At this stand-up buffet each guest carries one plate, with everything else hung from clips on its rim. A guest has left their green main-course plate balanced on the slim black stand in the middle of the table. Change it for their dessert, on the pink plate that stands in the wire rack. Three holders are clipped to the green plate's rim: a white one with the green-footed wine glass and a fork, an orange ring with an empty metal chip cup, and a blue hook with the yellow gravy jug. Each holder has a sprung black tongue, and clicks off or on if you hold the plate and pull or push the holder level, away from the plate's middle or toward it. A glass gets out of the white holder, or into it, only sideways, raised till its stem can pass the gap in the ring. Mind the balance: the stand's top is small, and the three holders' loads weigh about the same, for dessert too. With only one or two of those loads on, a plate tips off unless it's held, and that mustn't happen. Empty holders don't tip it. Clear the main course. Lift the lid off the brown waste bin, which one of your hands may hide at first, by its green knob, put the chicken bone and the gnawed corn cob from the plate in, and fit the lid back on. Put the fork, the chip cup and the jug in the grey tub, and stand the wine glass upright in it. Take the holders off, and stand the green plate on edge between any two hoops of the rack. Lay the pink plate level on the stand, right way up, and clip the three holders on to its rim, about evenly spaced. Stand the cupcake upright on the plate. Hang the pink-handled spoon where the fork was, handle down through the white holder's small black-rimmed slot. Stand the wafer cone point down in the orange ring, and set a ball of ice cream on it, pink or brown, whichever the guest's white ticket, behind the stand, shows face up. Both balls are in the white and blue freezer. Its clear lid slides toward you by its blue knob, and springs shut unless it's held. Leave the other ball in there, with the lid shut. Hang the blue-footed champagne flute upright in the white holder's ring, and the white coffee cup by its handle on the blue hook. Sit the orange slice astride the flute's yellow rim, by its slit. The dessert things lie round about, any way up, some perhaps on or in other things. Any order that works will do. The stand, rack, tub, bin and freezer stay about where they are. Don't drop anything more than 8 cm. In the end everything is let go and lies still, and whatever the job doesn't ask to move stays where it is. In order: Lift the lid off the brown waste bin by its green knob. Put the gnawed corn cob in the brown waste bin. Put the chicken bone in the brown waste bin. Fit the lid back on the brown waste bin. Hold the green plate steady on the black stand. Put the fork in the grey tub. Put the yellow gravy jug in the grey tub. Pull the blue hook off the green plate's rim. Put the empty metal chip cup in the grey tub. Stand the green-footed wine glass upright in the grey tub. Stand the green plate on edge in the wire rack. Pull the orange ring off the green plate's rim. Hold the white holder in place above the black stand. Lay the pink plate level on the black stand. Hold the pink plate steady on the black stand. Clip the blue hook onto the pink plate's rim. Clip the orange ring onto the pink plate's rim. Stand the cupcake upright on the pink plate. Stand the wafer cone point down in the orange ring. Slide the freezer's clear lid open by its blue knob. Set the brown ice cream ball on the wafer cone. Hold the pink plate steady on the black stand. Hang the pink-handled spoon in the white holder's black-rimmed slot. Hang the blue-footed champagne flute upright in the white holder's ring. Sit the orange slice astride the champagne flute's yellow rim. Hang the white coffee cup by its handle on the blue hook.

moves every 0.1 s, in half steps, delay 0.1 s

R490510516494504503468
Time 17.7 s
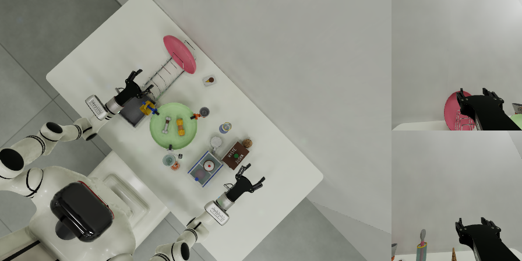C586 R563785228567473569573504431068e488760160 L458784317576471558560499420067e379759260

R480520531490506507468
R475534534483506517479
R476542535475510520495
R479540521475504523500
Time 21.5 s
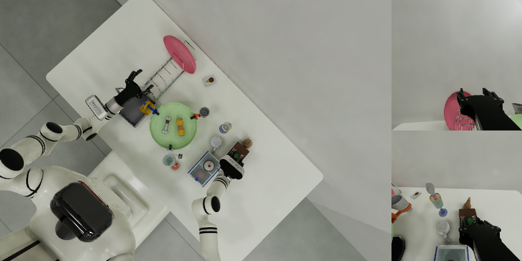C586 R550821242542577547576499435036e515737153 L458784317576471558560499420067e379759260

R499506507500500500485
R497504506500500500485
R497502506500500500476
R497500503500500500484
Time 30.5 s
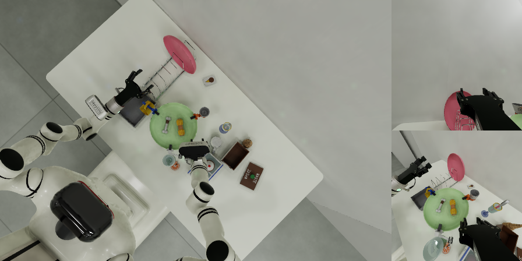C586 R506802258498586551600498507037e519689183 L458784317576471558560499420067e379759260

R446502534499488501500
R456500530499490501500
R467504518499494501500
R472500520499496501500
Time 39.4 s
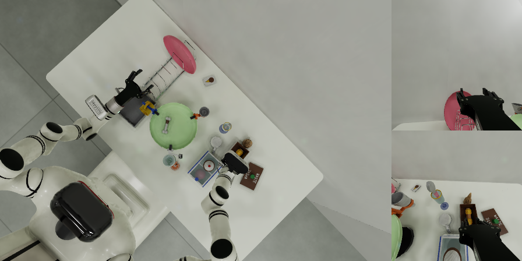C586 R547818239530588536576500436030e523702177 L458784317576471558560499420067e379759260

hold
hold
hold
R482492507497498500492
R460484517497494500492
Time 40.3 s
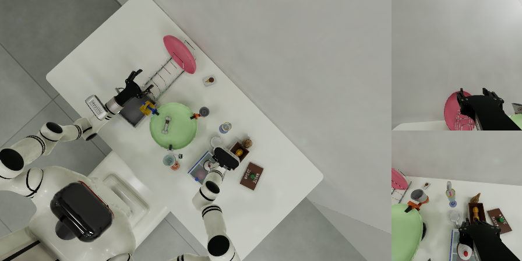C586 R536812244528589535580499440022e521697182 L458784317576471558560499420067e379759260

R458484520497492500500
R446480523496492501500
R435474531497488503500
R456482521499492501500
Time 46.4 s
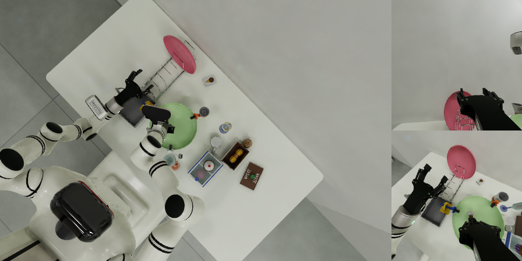C586 R476801275508594532597499477008e497695211 L458784317576471558560499420067e379759260

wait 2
R523500491501504499493
R544500482501508499493
R559500474500512500493
R565500474501512501493
R569502473501512499493
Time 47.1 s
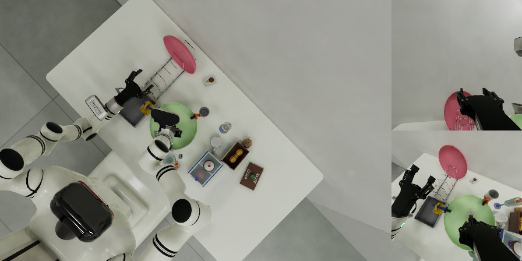C586 R486801270511594532596499471008e502694207 L458784317576471558560499420067e379759260

R547500482501508499493
R544500482501508501493e531508472
R555500476501510501493e537510463
R574504469499514499493
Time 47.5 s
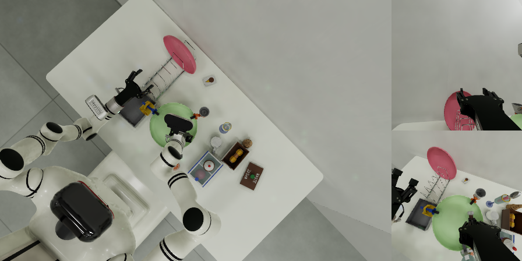C586 R498801265513594531593499464008e508694201 L458784317576471558560499420067e379759260

R545500480500508500493
R545504480500508500493
R554508477500510500493
R569510470501514499493
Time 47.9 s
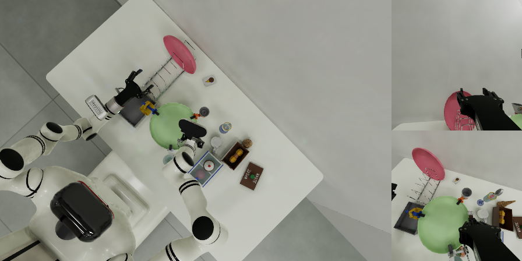C586 R509803260516594530590499457008e513695195 L458784317576471558560499420067e379759260

R544506482503508500493
R542510480500508500493
R549516479500510500493
R565520472500512500493e521524465
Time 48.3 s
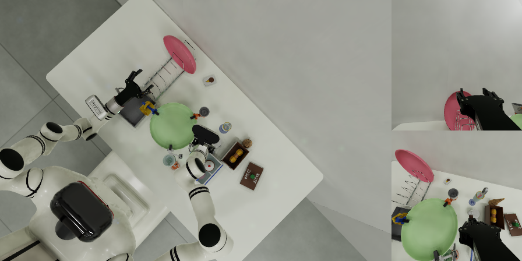C586 R517804257518594530588499452008e516696191 L458784317576471558560499420067e379759260

R541514482501508501493e517520472
R544518479500510500493
R551524477500510500493
R562528472500512500493
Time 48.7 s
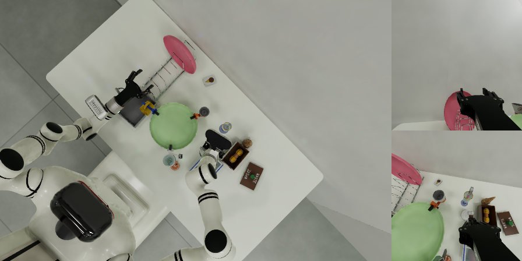C586 R528808252520594529584499446008e519699186 L458784317576471558560499420067e379759260

R540518480500508500493
R538520482500508500493
R548524480503510500493
R555530473501512501493
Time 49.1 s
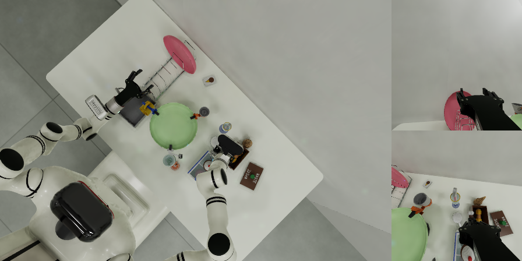C586 R540813247523593528580498439008e521704182 L458784317576471558560499420067e379759260

R547530476500510500493
R540530483501510501493
R517540491e497544494
R504548496
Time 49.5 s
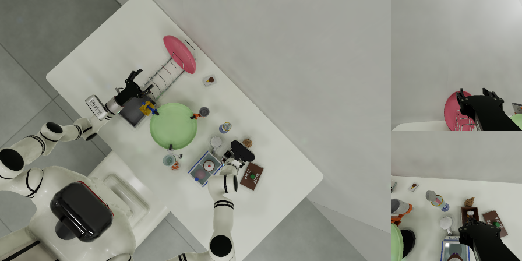C586 R550819243525593527576499435008e522709180 L458784317576471558560499420067e379759260

R493546499
R493534501
R490520504
R492514503
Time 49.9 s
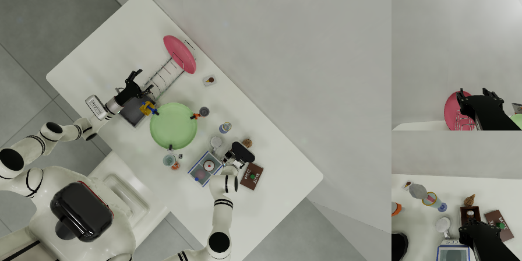C586 R550826243524593526576499435008e521715180 L458784317576471558560499420067e379759260

R497506503500500500514
R496504501500500500513
R496502501500500500510
R494502503
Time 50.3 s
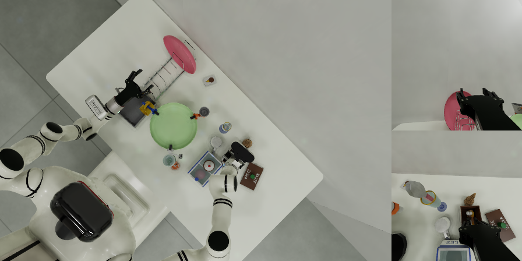C586 R550827243525593526575499434019e520716180 L458784317576471558560499420067e379759260

R496500504
R496500504
R497500503
R494486497
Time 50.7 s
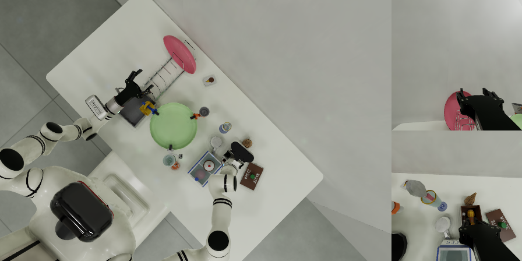C586 R549827243524593526576499434020e520715180 L458784317576471558560499420067e379759260

R492472494
R499462490
R501462487
R504476490
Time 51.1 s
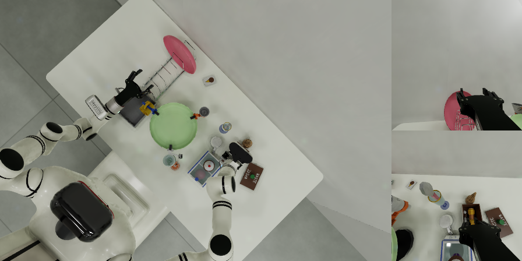C586 R546821242524593527576500435020e522711178 L458784317576471558560499420067e379759260

R508490494
R506498497
hold
hold
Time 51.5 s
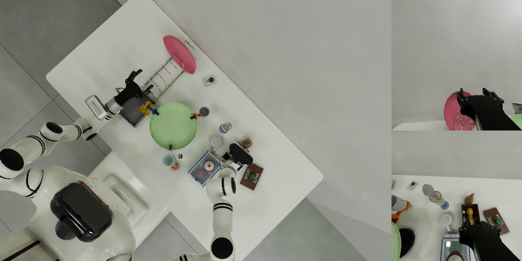C586 R547820241524593527576499435020e523709177 L458784317576471558560499420067e379759260

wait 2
R503496483500496494516
R504492467500494489516
R517490449501486484510
R527488439504478482500
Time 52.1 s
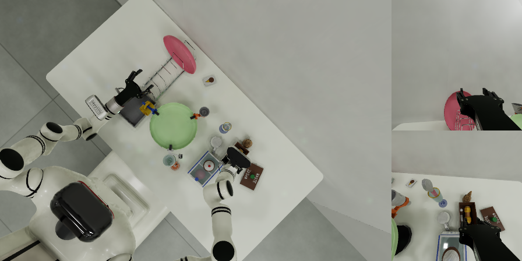C586 R547819237528592528578495437034e524707174 L458784317576471558560499420067e379759260

R525492449501486487500
R534502458504486493500
R545508460508480494500
R545512452506486497500
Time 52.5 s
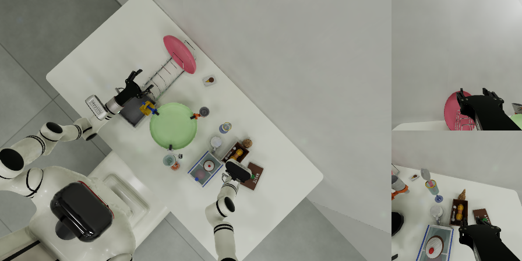C586 R553818228531588535585490449035e526705164 L458784317576471558560499420067e379759260

R540516466506492503500
R533520479506494506500
R530516484506498506500
R518512499507496504500
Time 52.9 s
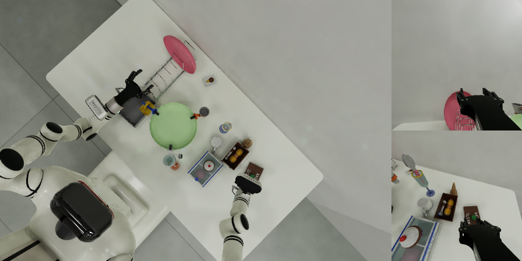C586 R562823219528588538588492454035e526704161 L458784317576471558560499420067e379759260

R514508503507494504500
R504506504504496504500
R501506507
R500508506
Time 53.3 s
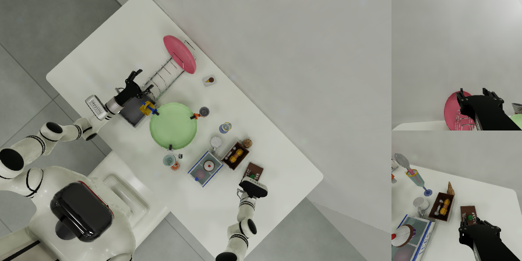C586 R565824218525587542589495455035e525704168 L458784317576471558560499420067e379759260

R506512494501498504500
R503510497
R501508501
R501510501503498503500
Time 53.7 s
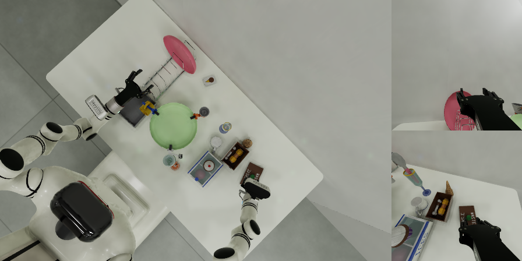C586 R567826217524587543590497456035e525706170 L458784317576471558560499420067e379759260

R500508497
R494506497
R493504501
R496504501
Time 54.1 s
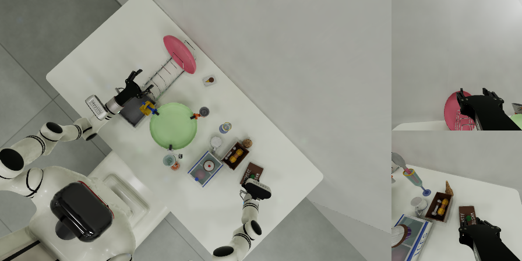C586 R568826217523587544590498456035e525707170 L458784317576471558560499420067e379759260

R496504499
R496502499
hold
hold
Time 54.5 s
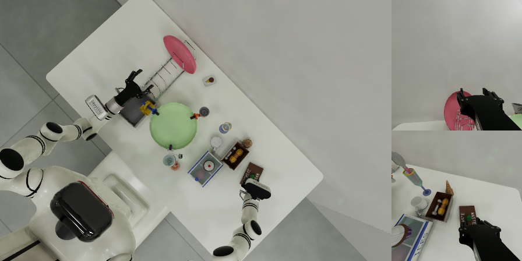C586 R567827217523587543590498456035e525708171 L458784317576471558560499420067e379759260

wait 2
R501512507
R503522514
R500530514
R499530516
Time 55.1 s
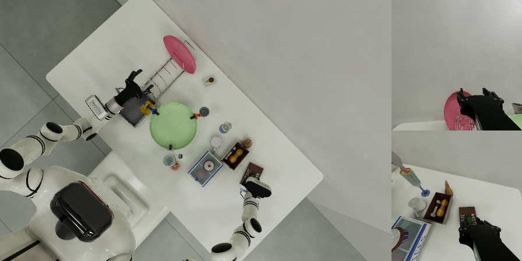C586 R569830219523587544590498456035e524711173 L458784317576471558560499420067e379759260

R499522510
R496514507
R499508501499498501486
R499506501499498501486
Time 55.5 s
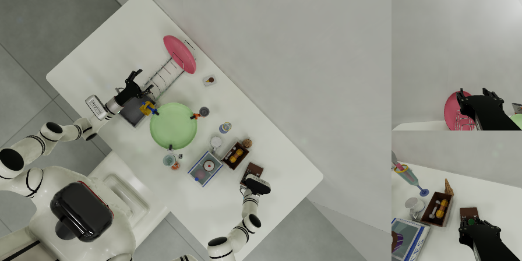C586 R569833220522587544590499456033e522715175 L458784317576471558560499420067e379759260

R497504503500500500477
R497502503500500500484
R500502500500500500490
R500502500500500500490
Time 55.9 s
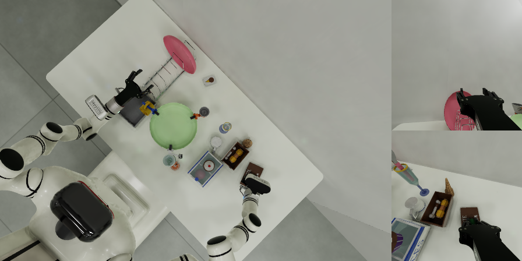C586 R569833221522587544590499457018e522716175 L458784317576471558560499420067e379759260

R500502500500500500490
R500488500
R499474499
R506460500
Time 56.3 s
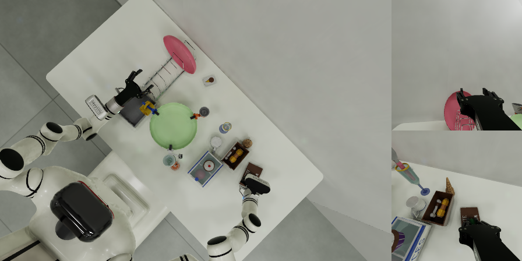C586 R567832220521588543591500458018e522714175 L458784317576471558560499420067e379759260

R513456501
R511472503
R510488504
R504496501
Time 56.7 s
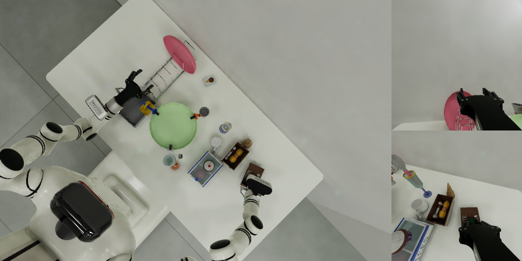C586 R568827220522587543590499457018e523709175 L458784317576471558560499420067e379759260

R504496501
R503496503
R506496503
R504498501
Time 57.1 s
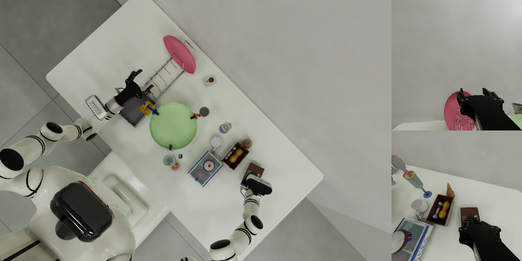C586 R568827220522587543590499457018e524708175 L458784317576471558560499420067e379759260

hold
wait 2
R493484507500504500490
R487468516500508500490
R476448538501516499490
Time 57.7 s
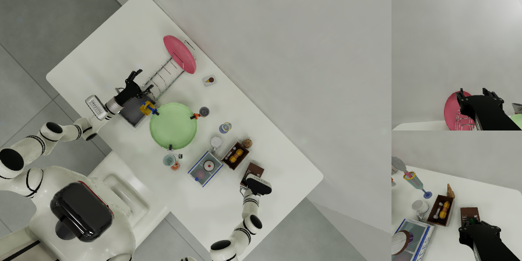C586 R567825221522588543589499455018e524706174 L458784317576471558560499420067e379759260

R466438551501520499490
R458456554500520500490
R470480541499518499490
R470500524497514500490
